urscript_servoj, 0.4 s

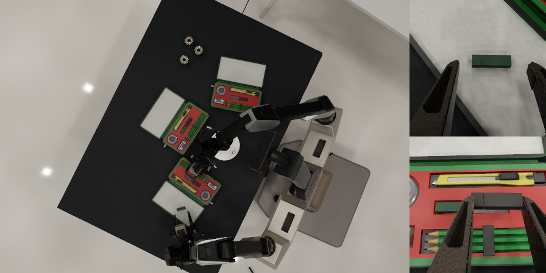R joints 49 134 -121 9 11 -35, 389 182 78, 18 83 -53, 98 -21 0, 37. L joints 33 97 -41 -18 -70 57, 348 366 53, 54 -64 -56, -76 -65 0, 51. Camera 377 77 1464, 2 -5 -100, -90 -43 0
servoj([0.8536, 2.3471, -2.1136, 0.1615, 0.1919, -0.6022]) # right
rq_move(157) # right
servoj([0.5733, 1.6955, -0.7106, -0.3168, -1.2196, 0.9902]) # left
rq_move(120) # left

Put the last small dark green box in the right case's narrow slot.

servoj([0.8420, 2.4949, -2.2863, 0.2116, 0.2265, -0.6243]) # right
rq_move(255) # right
rq_move(121) # left
